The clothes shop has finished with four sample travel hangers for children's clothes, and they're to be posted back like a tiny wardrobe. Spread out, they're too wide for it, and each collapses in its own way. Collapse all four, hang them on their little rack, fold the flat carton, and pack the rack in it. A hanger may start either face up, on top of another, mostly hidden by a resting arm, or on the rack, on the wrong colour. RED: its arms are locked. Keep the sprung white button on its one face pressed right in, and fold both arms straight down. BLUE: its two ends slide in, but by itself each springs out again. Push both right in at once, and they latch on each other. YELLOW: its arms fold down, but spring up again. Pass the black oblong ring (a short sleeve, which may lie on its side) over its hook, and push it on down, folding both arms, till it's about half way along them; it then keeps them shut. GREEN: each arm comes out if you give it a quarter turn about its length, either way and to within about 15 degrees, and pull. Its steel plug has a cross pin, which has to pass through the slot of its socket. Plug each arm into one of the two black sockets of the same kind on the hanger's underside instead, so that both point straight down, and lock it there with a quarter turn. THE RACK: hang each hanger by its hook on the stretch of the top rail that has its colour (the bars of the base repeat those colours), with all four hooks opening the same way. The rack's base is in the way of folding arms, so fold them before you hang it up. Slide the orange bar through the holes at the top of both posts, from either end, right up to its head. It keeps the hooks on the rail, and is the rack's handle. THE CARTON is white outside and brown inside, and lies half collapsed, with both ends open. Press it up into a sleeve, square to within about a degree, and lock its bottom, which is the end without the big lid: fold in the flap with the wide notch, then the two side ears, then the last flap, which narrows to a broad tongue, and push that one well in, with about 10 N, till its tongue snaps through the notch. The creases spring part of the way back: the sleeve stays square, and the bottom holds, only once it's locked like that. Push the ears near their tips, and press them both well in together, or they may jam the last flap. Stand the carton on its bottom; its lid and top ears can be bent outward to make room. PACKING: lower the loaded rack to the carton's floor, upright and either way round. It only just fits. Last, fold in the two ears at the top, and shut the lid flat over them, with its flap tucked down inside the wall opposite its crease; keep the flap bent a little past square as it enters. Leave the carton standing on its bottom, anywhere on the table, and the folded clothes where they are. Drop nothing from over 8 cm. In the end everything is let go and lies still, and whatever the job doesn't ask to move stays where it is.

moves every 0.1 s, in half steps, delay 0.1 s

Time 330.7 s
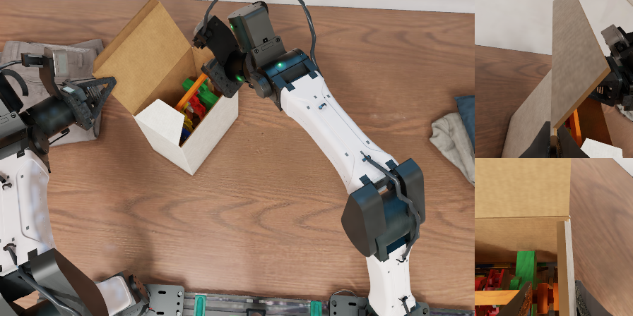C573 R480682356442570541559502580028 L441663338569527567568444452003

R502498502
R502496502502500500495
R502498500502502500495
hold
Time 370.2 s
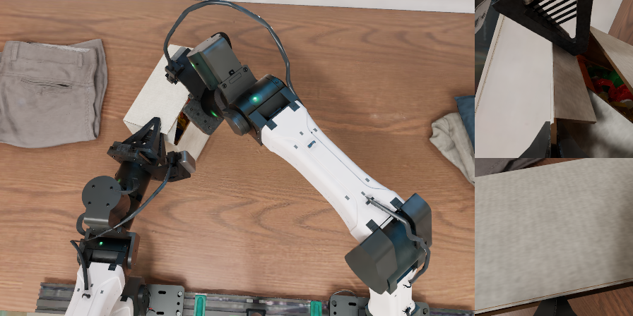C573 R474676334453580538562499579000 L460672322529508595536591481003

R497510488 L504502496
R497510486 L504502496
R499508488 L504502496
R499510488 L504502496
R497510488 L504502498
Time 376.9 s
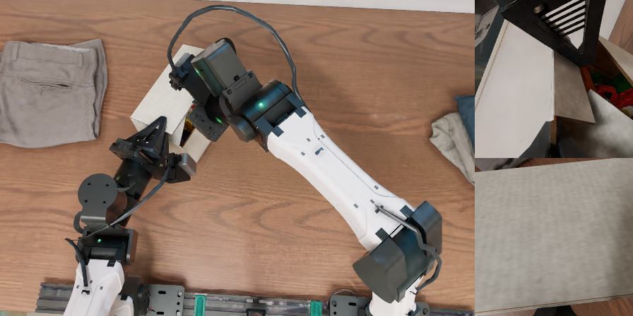C573 R477675330454581537561499579000 L463670322539506592539589477003

R500510498 L479496510496492494497
R500512498 L481496509496492496497
R500514498 L481498509498492498497
R500514498 L483498509498492500497
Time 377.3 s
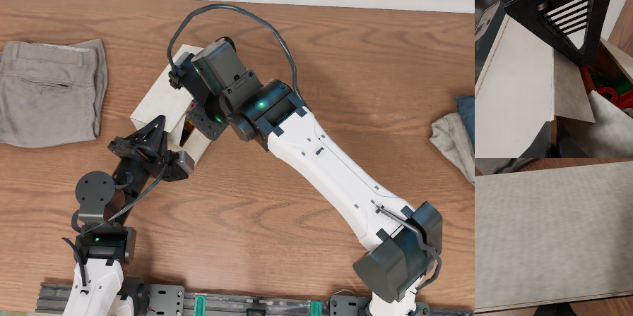C573 R476674330454580537561499579000 L462669322540507592541588475003

R502514498 L482500507498492500497
R502514498 L482498507500492500497
R502514498 L482500507500492500497
R502514498 L484500507500492502497
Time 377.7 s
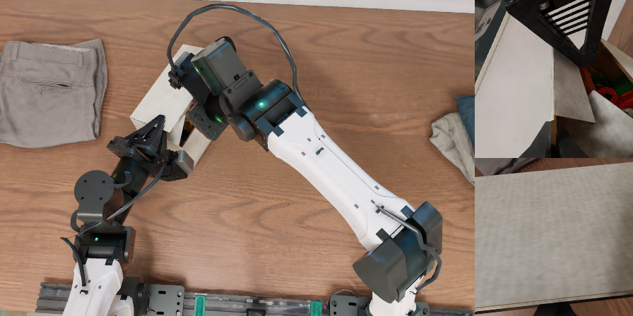C573 R476674330453580537561499579000 L462669322540507591541587475003

R502514498 L484502507500492502497
R502514498 L486500507500490502497
R502514498 L486502507500492502497
R502514498 L486500507500492502497
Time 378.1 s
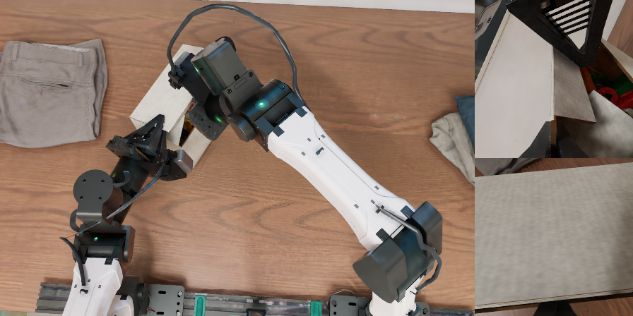C573 R476674330453580537561499579000 L462669322540508591542587474003

R502514498 L486502505500492502497
R502512498 L488500505500492502497
R502512498 L490500505500492502497
R502512498 L490498503502494502497
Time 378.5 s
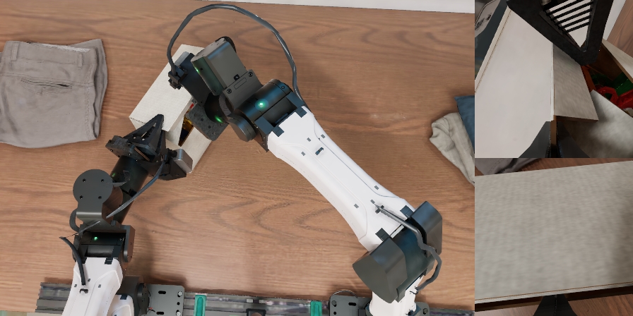C573 R476674330453580537561499579000 L462669322539508592542587474003

R502510498 L494498502
R502510498 L496500502
R502508498
R502506500
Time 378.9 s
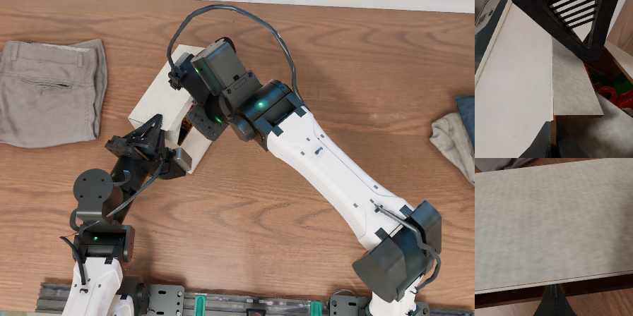C573 R476675330453581536561499579000 L461670322538509592543587474003

hold
hold
hold
hold
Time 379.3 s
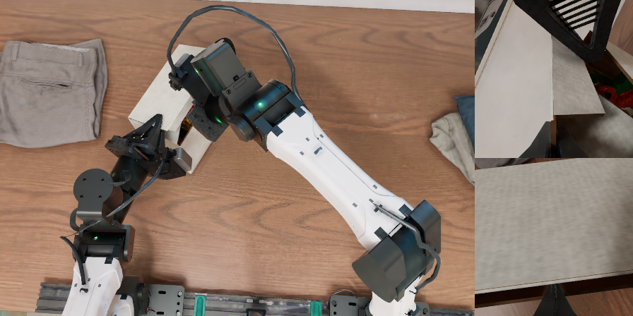C573 R476676330454581536561499579000 L461670323538509592542587474003

hold
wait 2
R504498498
R508498495
R512498493
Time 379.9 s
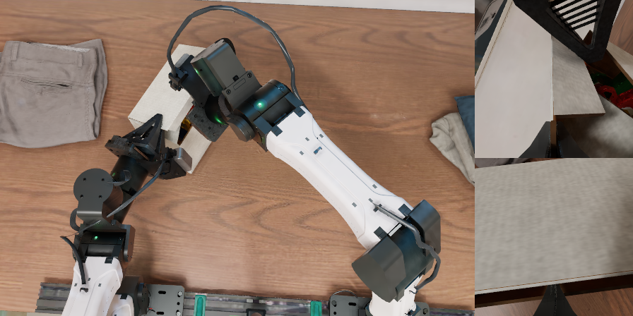C573 R476676330454581536561500579000 L461670323538509592542587474003

R514494493
R516484493
R516476493
R516476493
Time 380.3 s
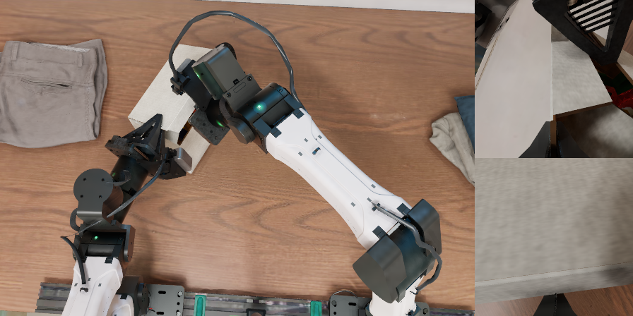C573 R477679329455582535561500579000 L461670323538509592542587475003

R512476493
R510474493
R510474493
R510474495
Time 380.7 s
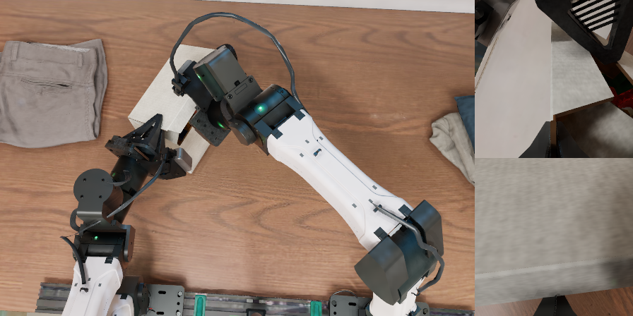C573 R478679329455582534561500579000 L461670323538509592542587475003

R506472496
R504472498
R504478500
R502486502
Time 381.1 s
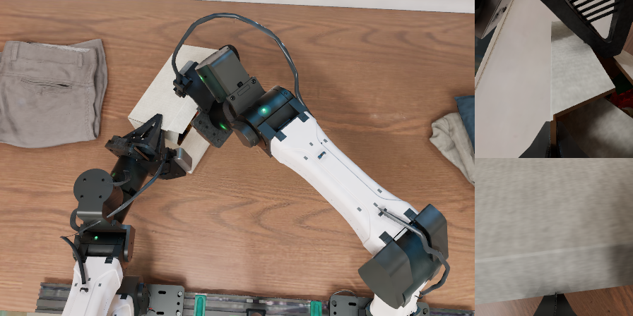C573 R478677328454582535560500580000 L461670323538509592542587475003

R500494502
R500496504
R500496504
R500496504
R500498504
R500498504
hold
R500498502
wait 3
R498500502
R496502504
R494506504 L500502498500500502497
R494508504 L502502498502500504497
R494512504 L502506498505500508497
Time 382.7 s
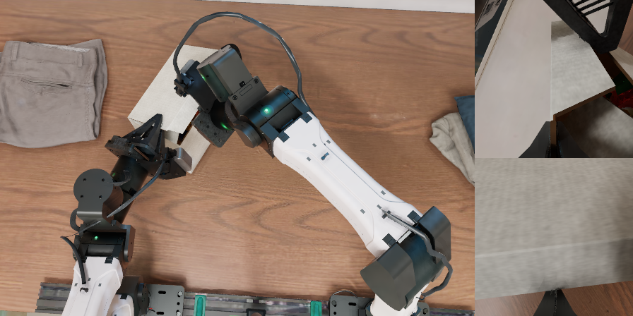C573 R479676328454581535560500580000 L461670323538508592542587475003

R494514504 L504510498505500510497
R494518504 L506508498505502514497
R494518504 L506508498507502514497
R494518502 L508506497507502516497
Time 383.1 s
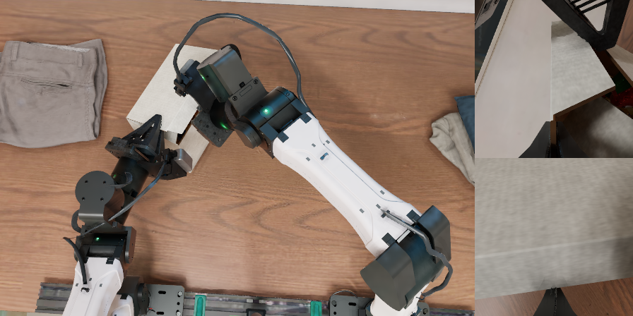C573 R478677328453581536560500580000 L460671323536508593540589477003

R494516502 L510508495507502516497
R494514502 L510506495507504516497
R494514500 L510508495507504516497
R494514500 L512508495507506516497
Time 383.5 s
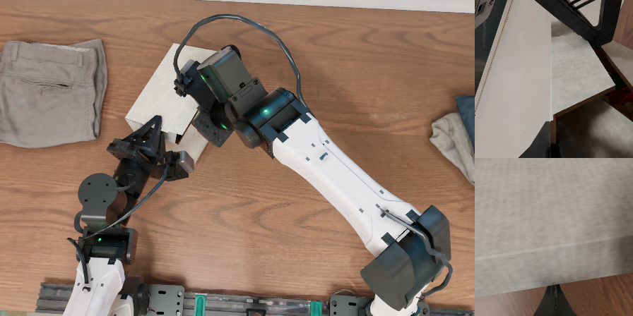C573 R478677328453581536560499580000 L460672323534507594536591480003

R494512500 L512508495507506516497
R494510500 L512506495507506514497
R496510502 L512504495505506510497
R496510502 L514502495503506508497
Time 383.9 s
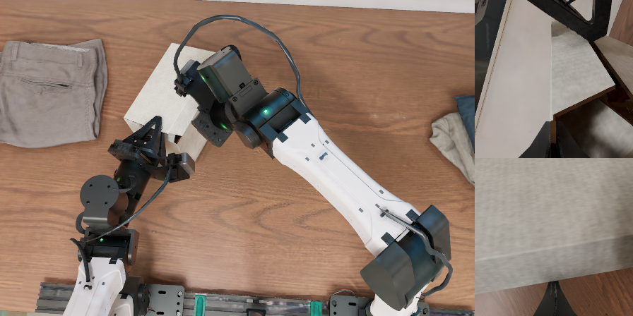C573 R478677328454581536561499580000 L460673323533506594532593483003

R496510500 L514502495502508506497
R496510500 L514502495502508506497
R498508502 L514502495500508504497
R498506502 L512502495500508502497
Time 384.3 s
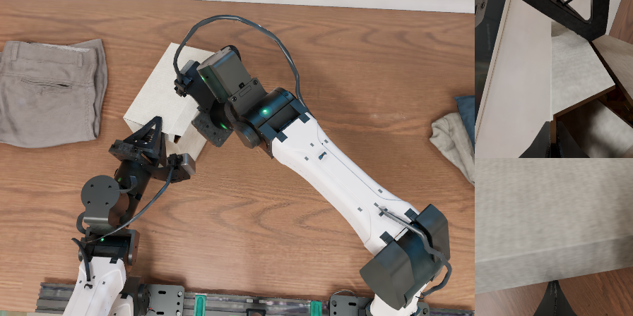C573 R478678329454581536561499580000 L460673323533506594530594483003

R498504502 L512502495500508500497
L512502495498506500497
L512502495498506498497
L512500495498506498497
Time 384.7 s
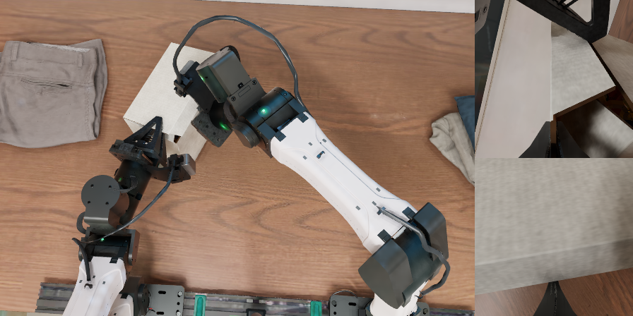C573 R478679329454581536561499580000 L460673323533506594528595484003

L510500495498506498497
L510500495500506498497
L510496497500506498497
L510500497498506498497
L510498497500506498497
L510498497500506498497
L510498497
L510498497
L508498497
L508496497
R496496500 L506498498500504498497
R494496502 L502498500500502496497
R492496505 L500496500498500496497
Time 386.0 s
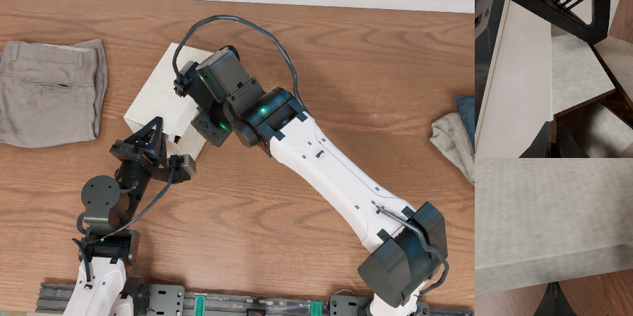C573 R478679329454582535561499580000 L460673323533506594528595484003

R492496507 L500498500496500494497
R492494507 L500494500498500494497
R492494507 L500496502
R492494507 L500496502
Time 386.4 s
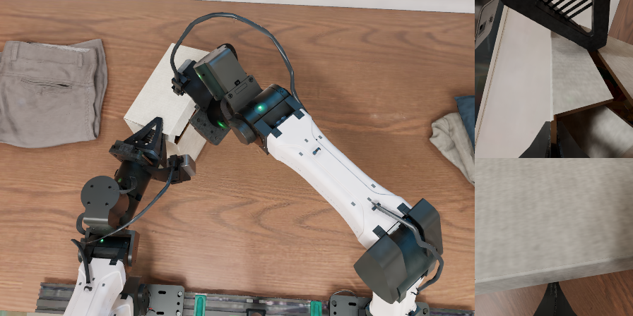C573 R477679330454582535560500580000 L460673322533507594529594483003

R490492507 L498496502
R494492504 L500498502
R494492502
R494494502 L500500502500500500497
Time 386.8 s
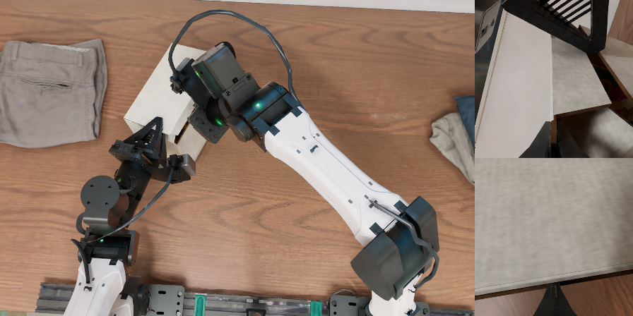C573 R477679330454582534560501580000 L460673322533507594530594483003

R494494502 L500502502502500502497
R494494502
R494492502 L502504500502500506497
R496494502 L502504500504500506497
R496494502 L502504500505500508497
R496494502 L502506500505500508497
R496494500 L500504498505500508497
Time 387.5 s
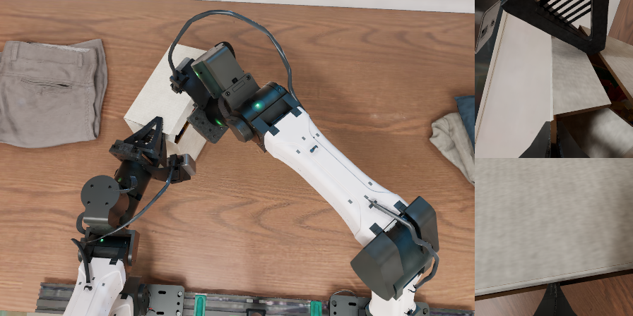C573 R477679330455582535561500579000 L460673322533506594530594483003

R496494500 L500506498505500508497
R496494500 L500506498505500508497
R496494500 L500506498503500508497
R496494500 L500506498503500508497
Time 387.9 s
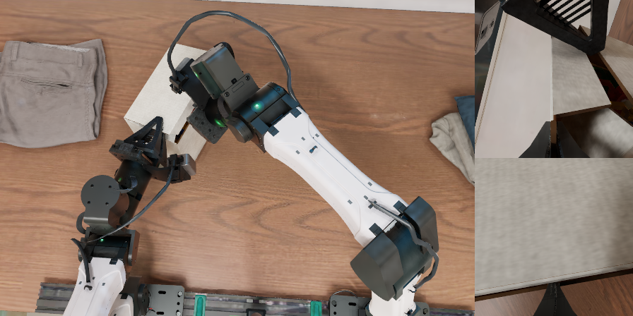C573 R477679330455582535561499579000 L460673322534506594530594483003

R496494500 L500506498503500508497
R496494500 L500508498502500506497
R496496498 L500506500
R498498498 L498504500
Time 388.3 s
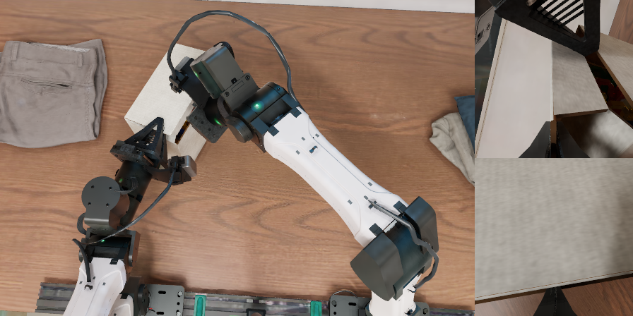C573 R476679331455582536561499579000 L461673322534506594527595484003

R500500496
R500500496 L496502500
R500500496 L496504502
R500500496 L496504502
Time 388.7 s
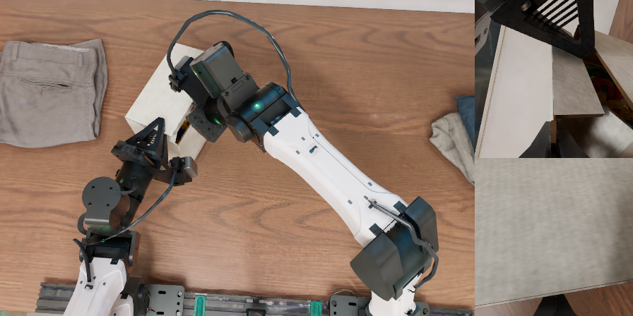C573 R476679331455581537561499579000 L461673322535506594526595485003

R500500496 L496502500
R500500496 L496502500
R500500496 L496502500
R500500496 L496502500
R500500496 L496502500
R500502496 L496502502
R502502494 L496504502
R504502494 L496502500
R505502492
R507504491
R509504491 L496504502
R509504489 L498502500
R509504489
R511504489
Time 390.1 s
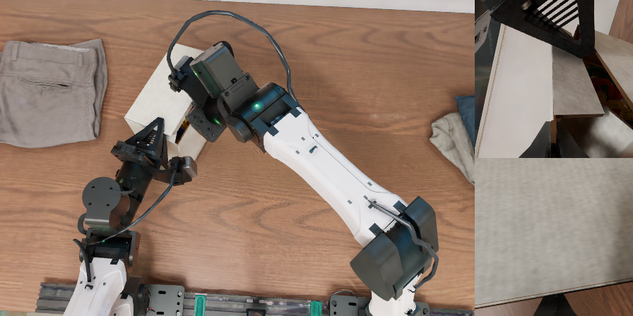C573 R476679331454581537561499579000 L461673322534506594527595485003

R511504489
R511504489
R511504489
R511504491
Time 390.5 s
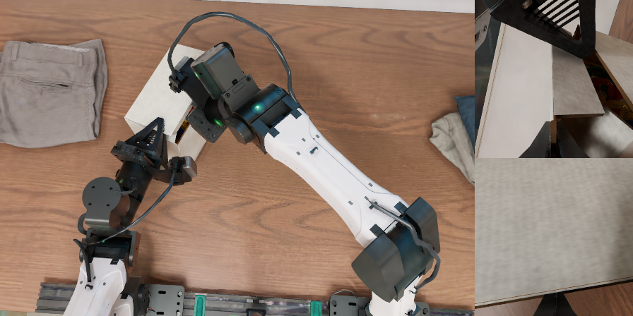C573 R476679331453580536561499579000 L461673322534506594527595485003

R510502495
R508504499
R506504500
R506504502
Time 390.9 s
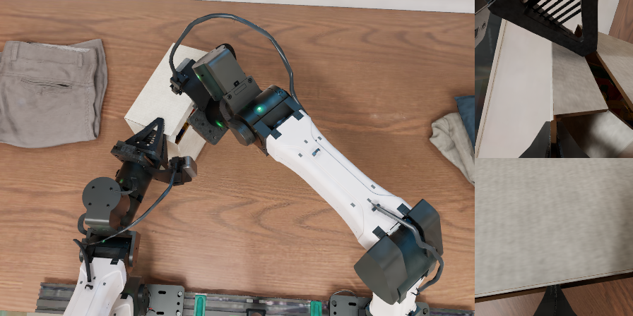C573 R476679330453581536561500580000 L461673322534506594527595485003

R506504502
R506504502
R504502502
R504502502
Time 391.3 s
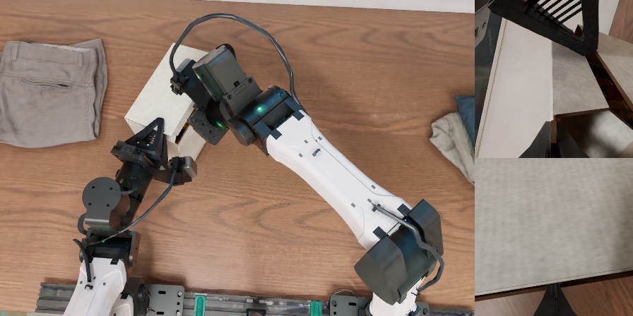C573 R476679330453581536561500580000 L461673322534506594527595485003

R504502504
R502502504
R502502504
R502502504
hold
R502502504
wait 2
L498502502500500502497
L498502502502500504497
L500504500504500506497
L500506500505500508497
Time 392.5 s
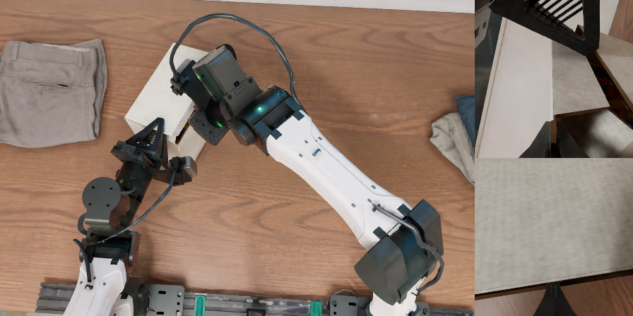C573 R477679329453581535561500580000 L461673322534505594526595485003

L500506500505498508497
L500504500505498508497
L498504502502498506497
L498504502
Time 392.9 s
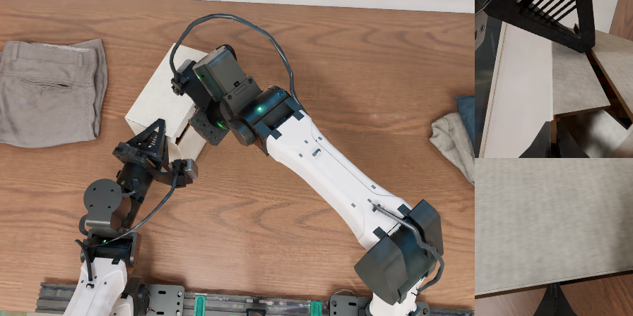C573 R477679329455582536561499579000 L461674322534505594523596487003

hold
hold
hold
hold
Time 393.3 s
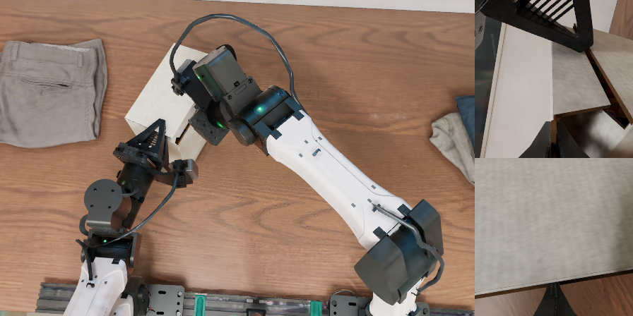C573 R477679330455582536561499579000 L461674322534505594522597487003

hold
hold
hold
hold
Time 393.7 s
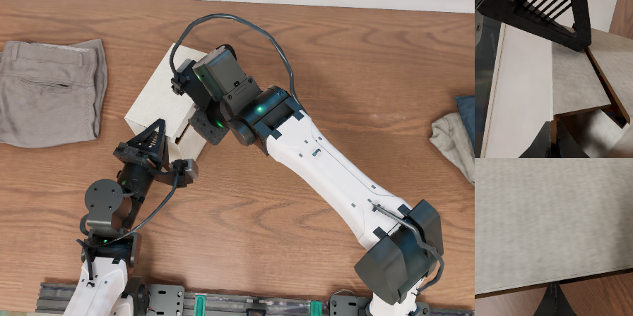C573 R477679330454581536561499579000 L461674322534505594522597487003

hold
L500500500502500504497
L500502500502500506497
L500504500505500508497
L500504500505500510497
L502506500507500512497
L502506498507500512497
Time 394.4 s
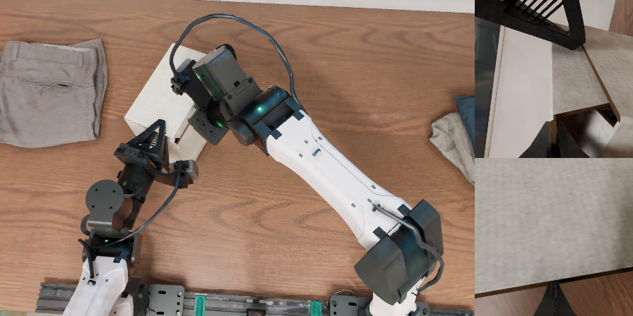C573 R477679330454581536561499579000 L461675322533504594518598489003

L502506498507500512497
L502504498507502512497
L502502500505502510497
L502500500502502506497
